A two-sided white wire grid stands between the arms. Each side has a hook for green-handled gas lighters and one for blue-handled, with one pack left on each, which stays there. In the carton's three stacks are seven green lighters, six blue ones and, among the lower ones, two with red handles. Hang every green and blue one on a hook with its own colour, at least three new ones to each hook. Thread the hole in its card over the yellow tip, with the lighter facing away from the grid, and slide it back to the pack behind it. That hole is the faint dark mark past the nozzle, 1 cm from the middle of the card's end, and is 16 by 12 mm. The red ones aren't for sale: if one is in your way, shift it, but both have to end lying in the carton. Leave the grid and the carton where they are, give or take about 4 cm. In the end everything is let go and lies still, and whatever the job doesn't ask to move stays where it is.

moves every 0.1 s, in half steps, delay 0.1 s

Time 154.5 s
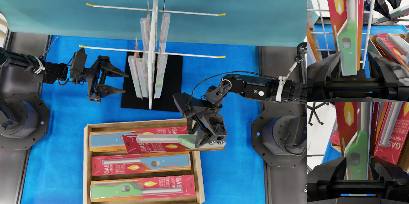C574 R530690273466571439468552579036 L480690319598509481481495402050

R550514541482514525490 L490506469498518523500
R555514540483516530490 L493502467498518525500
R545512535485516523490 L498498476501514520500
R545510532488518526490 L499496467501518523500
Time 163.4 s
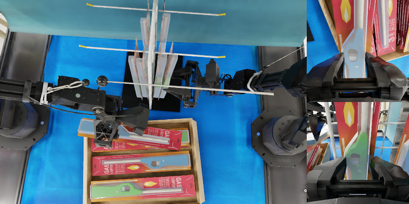C574 R507692323400500508508500600036 L469700284506597477477479405036

R499502498500500500515 L467502538483508486490
R500502500500500500515 L458506540482514481490
R500502497499498498513 L465504540484508484490
R520500496 L465502545485506482490
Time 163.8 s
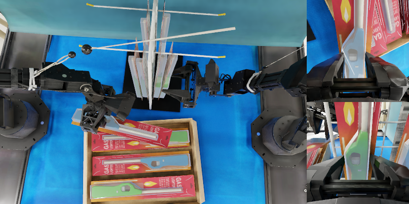C574 R507692323400501508508501600048 L464701290510594468468473409036

R538498499 L457502549482510479490
R538494499 L465500542486506483490
R555490503 L463498546486502480490
R571490498 L459498547485508473490
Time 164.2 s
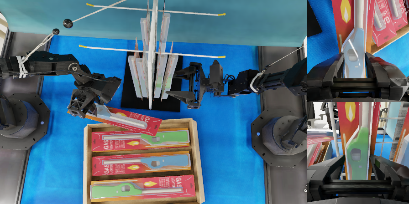C574 R511693322400502506506501600049 L457702298518590460459470414036

R560490500 L468498540488504479490
R535492502 L468498545486500477490
R516494497 L463496546486504470490
R510494499 L469494541488498476490
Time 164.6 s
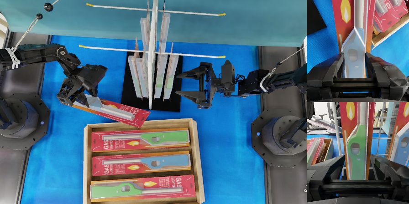C574 R519692321400501507507501600049 L449701307530582452447473420036

R508494501 L469494547487494472490
R507494502 L467492548488496463490
R508494501 L463490562487488459490
R507496502 L468488561484482459490
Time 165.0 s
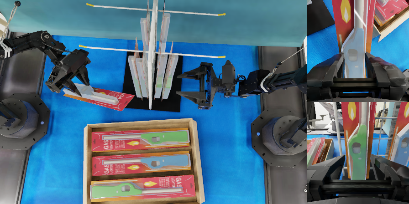C574 R519692321400501507507501600049 L444700316544574450443480420036

R504498502 L475488555484480459490
L481486552484478459490
L485484554485474460490
L487482553486472462490
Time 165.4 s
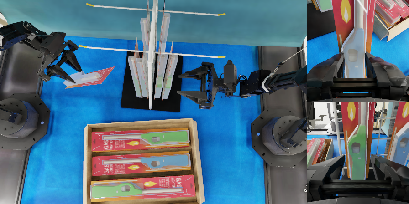C574 R520692321400501507507501600049 L439697327566558452448488415036

L491480552488470461490
L495478554488468461490
L501478554489468462490
L504476554490468464490
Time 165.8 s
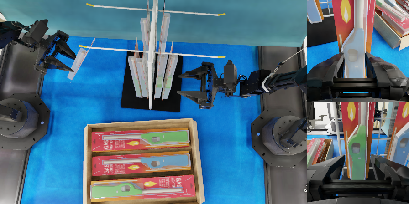C574 R520692321400501507507501600049 L437693339586537464463496407036

L510472552493470464490
L514468551495470463490
L518468550495472465490
L523466549496472467490
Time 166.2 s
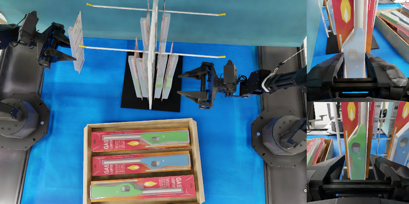C574 R520692321400501507507501600049 L439689347595520477477500403036

L516476528496482477490
L521480522497486481490
L525482518497488484490
L528484518497488484490
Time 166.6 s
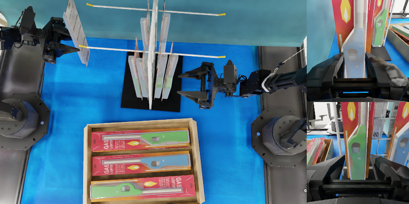C574 R520692321400501507507501600049 L443684354599507489489502401036

L517488511498492488490
L515494506498496494490
L515500503499498498490
L518504500
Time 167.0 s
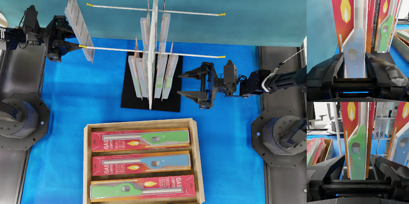C574 R520692321400501507507501600049 L445683356600504492492502400036

L518504500498498501490
L520502502
L518502503
L514500501
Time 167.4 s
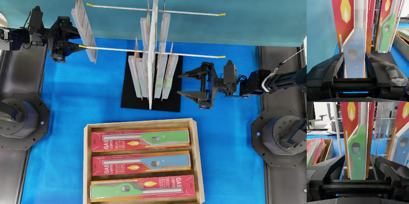C574 R520692321400501507507501600049 L449685355600506492492502400036

L508498504
L504496505
L501496504
L501496504
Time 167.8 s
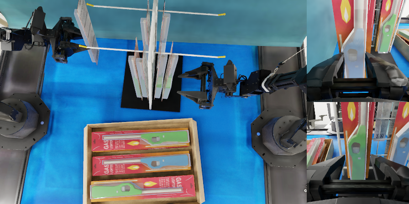C574 R520692321400501507507501600049 L450685355600506493493501400036

L501496504
L501496504
hold
hold
hold
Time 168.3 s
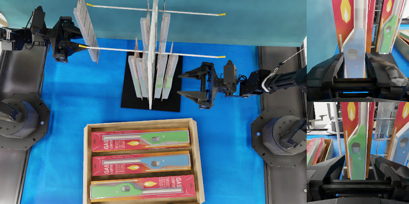C574 R520692321400501507507501600049 L450685356600505493493501400036

hold
R496500485496492493500 L504500499501500504490
R490500472491482486500 L507502499504502507490
R488498461489476478500 L510502499504502507490
R487496456491472474500 L511500501502502506490
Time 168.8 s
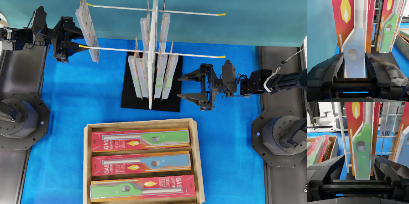C574 R520693318400507501501505600049 L451686356599507493492502400036

R486492452493472470500 L512500498
R486492449494472468500 L513502497501500504490
R485492445499472467500 L514504498501500504490
R487492443500472466500 L516506500502500506490
